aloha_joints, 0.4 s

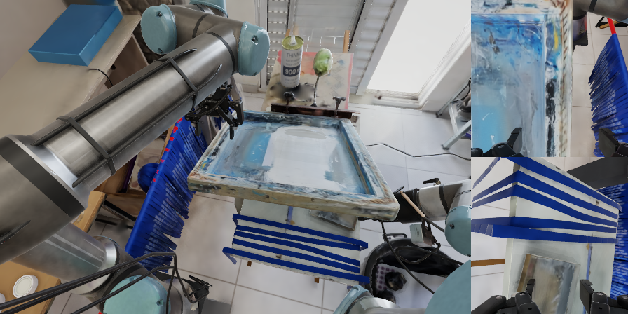R joints 58 -92 141 -114 -55 315, 352 -162 62, 0 68 -74, -9 73 67, 55. L joints 71 -84 94 -75 -98 -21, 420 236 247, -44 1 -90, -7 100 4, 88. Camera 58 16 775, 49 24 -84, 25 -96 -13
[1.237, -1.461, 1.641, -1.316, -1.711, -0.375, 1.00, 1.015, -1.601, 2.461, -1.983, -0.963, 5.496, 0.63]

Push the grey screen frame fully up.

[1.237, -1.461, 1.641, -1.316, -1.711, -0.375, 1.00, 0.941, -1.540, 2.391, -1.641, -0.842, 4.943, 0.63]
